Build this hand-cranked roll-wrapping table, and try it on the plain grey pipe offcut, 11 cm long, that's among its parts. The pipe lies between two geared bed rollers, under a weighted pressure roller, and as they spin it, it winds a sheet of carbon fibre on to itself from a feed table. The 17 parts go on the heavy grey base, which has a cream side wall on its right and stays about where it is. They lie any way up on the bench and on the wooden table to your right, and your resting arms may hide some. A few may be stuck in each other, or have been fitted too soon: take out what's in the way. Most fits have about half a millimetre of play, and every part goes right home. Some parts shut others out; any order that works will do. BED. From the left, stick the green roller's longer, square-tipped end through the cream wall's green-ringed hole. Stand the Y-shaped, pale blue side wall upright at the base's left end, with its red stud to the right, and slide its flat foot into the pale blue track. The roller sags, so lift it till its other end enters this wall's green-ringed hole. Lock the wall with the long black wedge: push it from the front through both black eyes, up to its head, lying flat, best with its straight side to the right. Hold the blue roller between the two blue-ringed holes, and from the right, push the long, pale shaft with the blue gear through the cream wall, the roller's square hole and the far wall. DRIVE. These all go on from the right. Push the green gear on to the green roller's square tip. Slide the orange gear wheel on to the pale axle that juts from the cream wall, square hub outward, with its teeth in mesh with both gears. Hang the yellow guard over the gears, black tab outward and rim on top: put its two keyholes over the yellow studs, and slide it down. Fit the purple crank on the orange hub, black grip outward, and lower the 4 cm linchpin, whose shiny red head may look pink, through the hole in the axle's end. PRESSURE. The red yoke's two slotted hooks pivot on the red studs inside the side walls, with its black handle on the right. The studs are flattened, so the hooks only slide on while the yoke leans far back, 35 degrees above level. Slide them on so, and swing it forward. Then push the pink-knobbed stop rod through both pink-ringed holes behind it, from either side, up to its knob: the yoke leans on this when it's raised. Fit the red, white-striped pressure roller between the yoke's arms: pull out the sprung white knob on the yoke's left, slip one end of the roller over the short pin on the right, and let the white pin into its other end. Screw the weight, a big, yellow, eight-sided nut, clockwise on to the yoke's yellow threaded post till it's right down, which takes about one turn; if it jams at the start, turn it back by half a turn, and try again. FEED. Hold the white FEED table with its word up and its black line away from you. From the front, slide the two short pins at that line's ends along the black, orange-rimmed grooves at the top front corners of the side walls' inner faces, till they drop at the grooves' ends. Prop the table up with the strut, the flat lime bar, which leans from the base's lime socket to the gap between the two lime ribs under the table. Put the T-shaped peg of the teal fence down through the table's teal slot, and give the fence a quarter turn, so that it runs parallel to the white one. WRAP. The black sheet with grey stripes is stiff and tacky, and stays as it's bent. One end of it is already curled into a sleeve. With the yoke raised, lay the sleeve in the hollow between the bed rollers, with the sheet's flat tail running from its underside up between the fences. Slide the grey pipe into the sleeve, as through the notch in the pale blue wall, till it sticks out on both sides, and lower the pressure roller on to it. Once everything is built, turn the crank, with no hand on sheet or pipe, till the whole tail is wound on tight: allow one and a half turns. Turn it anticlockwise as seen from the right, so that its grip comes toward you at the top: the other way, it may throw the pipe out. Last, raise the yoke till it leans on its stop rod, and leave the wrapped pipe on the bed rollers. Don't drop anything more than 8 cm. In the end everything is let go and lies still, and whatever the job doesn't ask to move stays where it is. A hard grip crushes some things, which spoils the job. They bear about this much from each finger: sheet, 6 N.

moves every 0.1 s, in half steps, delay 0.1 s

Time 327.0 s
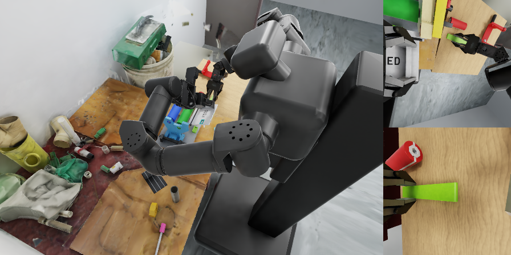C554 R531760479477587458587499450025e600648491 L523708427553577535584456468060e472654335

hold
L496500502
L492500503
L487500506498500500490
L487500506
L492500505
L496500504
